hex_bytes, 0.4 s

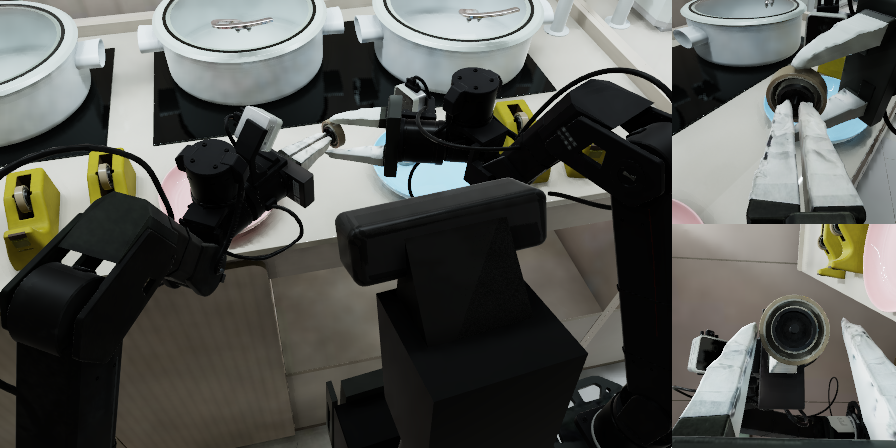R 4 486 565, -99 3 13, 3 100 2, 55. L -20 483 549, 65 0 76, 76 0 -65, 4. Camera 658, 0 77 64, 100 0 0

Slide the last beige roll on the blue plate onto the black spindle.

7C17E67675C28255826E7800800800800800800FFF
